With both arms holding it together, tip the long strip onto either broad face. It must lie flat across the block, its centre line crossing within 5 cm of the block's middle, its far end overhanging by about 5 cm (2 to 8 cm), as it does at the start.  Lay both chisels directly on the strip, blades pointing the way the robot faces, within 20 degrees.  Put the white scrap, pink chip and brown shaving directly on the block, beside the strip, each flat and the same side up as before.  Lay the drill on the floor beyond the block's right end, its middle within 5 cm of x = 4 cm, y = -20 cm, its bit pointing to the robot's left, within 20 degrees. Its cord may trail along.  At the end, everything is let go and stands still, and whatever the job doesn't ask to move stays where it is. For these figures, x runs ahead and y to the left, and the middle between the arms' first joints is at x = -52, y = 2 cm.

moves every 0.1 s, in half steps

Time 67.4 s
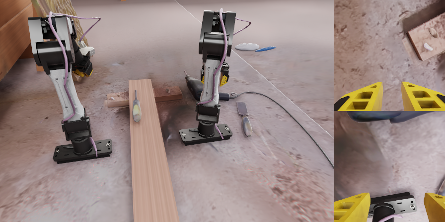C536 R550626473498599490600501491057 L411619483509594534597499475020

R578504471509492495500
R577506464509490495500
R571506464509490495500
R569506458509490495500
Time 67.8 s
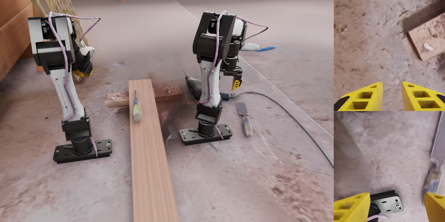C536 R561628466498600493599501489057 L411619483509594534597499475020

R567508452507490496500
R561508451507492496500
R557510447507490496500
R552510446506490495500
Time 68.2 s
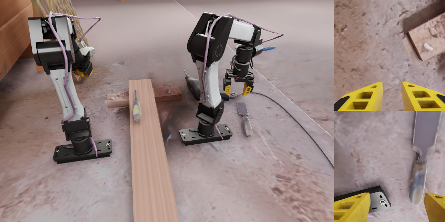C536 R571630457498600495599502486057 L411619483509594534597499475020

R549510446506490495500
R534504466506488495500
R528504471506488495500
R525504474506490495500
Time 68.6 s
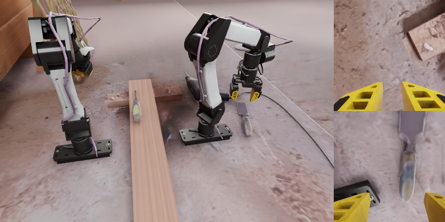C536 R576631450498600496599501487057 L411619483509594534597499475020

R524504472505492496500
R521502475505494496500
R517502483505492496500
R514502483504494499500
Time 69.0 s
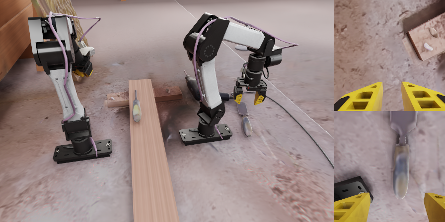C536 R578632446499600497599501487057 L411619483509594534597499475020

R514502486504494499500
R513502484504496499500
R513502487504496499500
R508502491504496499500
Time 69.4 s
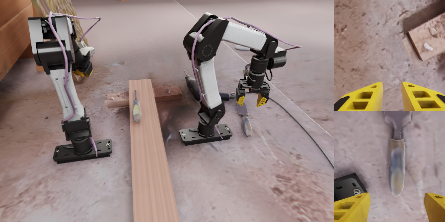C536 R580632444499600497599500487057 L411619483509594534597499475020

R505502496504494499500
R503502500504494499500
hold
hold
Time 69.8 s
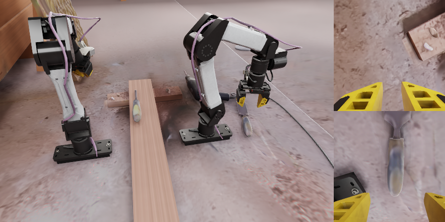C536 R581633443500600498599500488057 L411619483509594534597499475020

hold
hold
hold
hold
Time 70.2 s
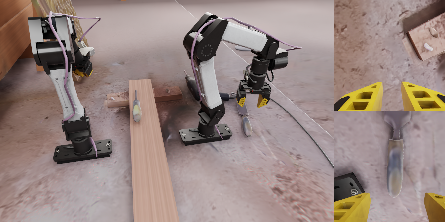C536 R581633443500600499599500489057 L411619483509594534597499475020

hold
hold
hold
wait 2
R499518498498504501500
